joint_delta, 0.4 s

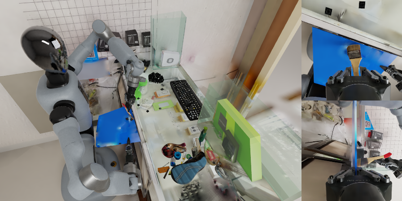R joints -153 -17 55 93 -61 24 74, 298 -207 -6, 15 99 0, 0 0 100, 4. L joints 121 70 -80 -98 126 18 -62, 333 -45 97, -32 -28 -91, 39 -91 14, 23. Camera 255 -861 983, 20 68 -70, 96 -28 0

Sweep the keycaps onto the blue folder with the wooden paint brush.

R500500500500500500500496 L459462496473463473477477
